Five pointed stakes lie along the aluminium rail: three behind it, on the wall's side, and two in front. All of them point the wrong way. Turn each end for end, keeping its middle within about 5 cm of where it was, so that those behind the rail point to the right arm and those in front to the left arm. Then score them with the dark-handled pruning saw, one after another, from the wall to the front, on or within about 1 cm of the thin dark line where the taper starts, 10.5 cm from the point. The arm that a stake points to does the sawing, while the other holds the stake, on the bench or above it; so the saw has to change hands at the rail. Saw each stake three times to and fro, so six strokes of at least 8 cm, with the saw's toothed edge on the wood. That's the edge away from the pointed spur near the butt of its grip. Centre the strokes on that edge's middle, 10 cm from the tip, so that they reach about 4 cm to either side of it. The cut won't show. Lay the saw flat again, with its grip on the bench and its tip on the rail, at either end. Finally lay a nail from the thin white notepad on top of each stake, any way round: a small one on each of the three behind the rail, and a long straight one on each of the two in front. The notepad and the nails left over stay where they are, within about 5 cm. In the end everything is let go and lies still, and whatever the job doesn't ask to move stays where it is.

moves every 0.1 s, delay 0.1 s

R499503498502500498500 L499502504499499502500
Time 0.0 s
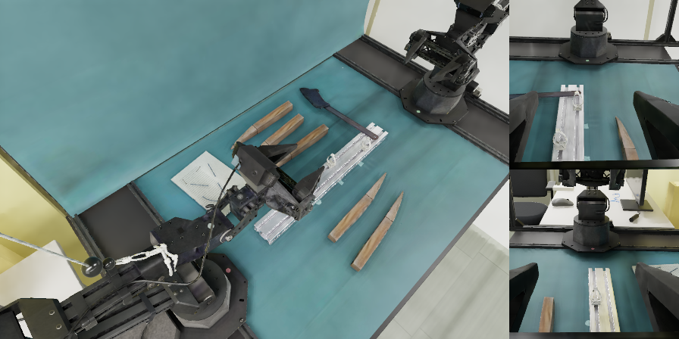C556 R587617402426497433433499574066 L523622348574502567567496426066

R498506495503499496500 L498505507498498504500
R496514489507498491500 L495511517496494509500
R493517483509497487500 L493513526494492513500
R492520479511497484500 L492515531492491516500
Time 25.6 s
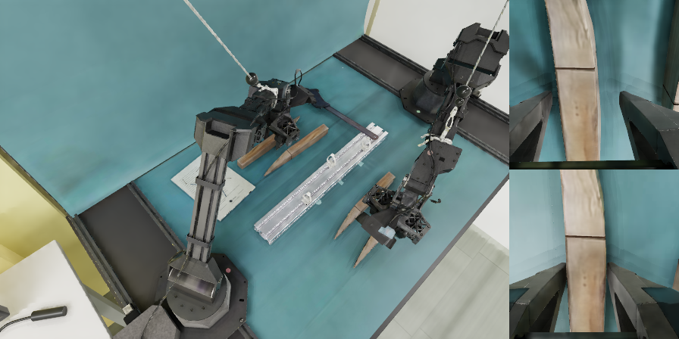C556 R578693341500600500433500575026 L510694411498600498566500425046

L498499502
L499495502
L500491501
L500482502
L501471503
L509464501
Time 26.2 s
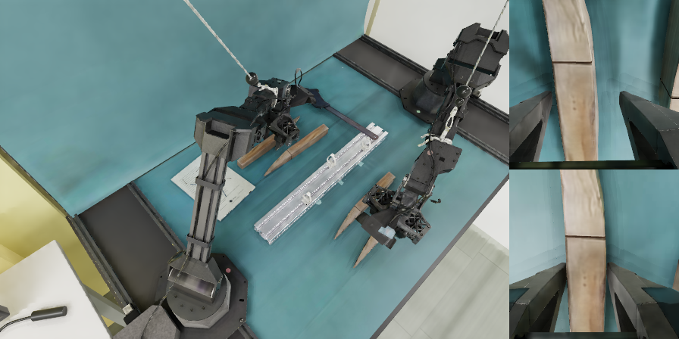C556 R578693341500600500433500575026 L509693410497600496566499425046

L517462497503501498500
L524469493502502499500
L527475491502502499500
L525481492502502499500
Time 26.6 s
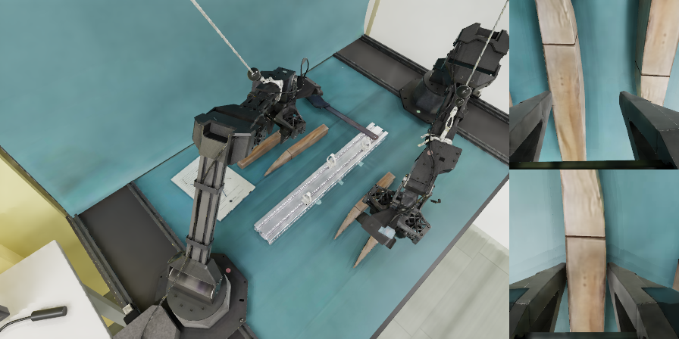C556 R578693341500600500433500575026 L513684408497600496566499425046

L520483494502501499500
L515485497
L512486498503500498500
L511487499503501498500
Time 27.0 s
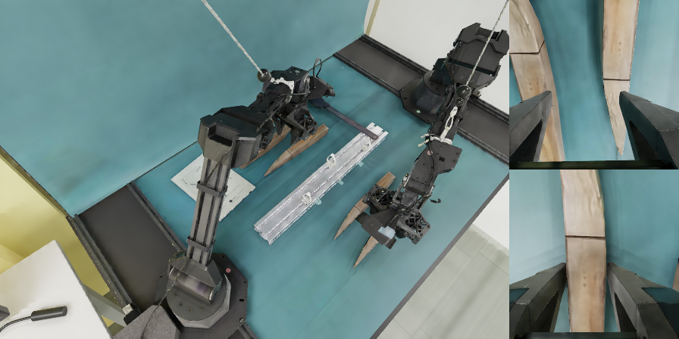C556 R578693341500600500433500575026 L519682405497600496565499424046

L510487499503501499500
L510488498
L510488498
L509488499
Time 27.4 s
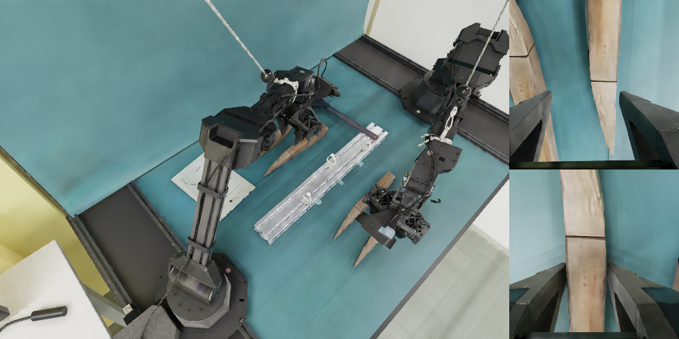C556 R578693341500600500433500575026 L522680404497600497564500423046

L507488501
L505489503
L503490503
L503491503
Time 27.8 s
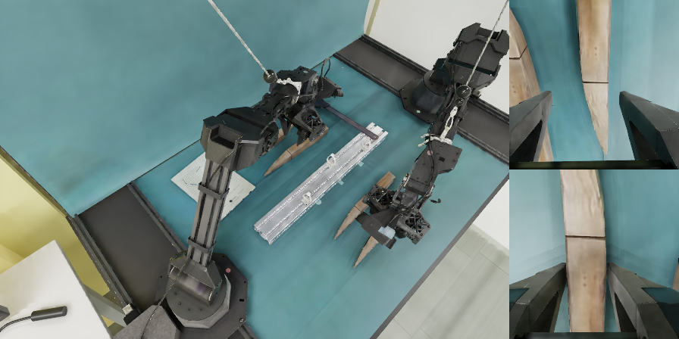C556 R578693341500600500433500575026 L523680403497600497564500423046

L503491503
L503491503
L502492502
L501495501
